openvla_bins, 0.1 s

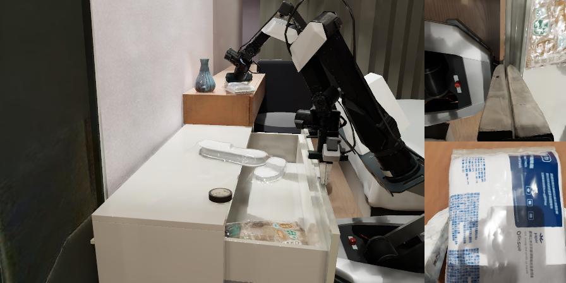R 117 -277 1864, -18 45 87, 96 -9 25, 96. L 325 111 1088, -4 98 17, -99 -6 15, 3. Camera 699, -1 -96 -28

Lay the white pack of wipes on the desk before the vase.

128 129 129 128 128 128 140 130 128 128 128 128 128 0
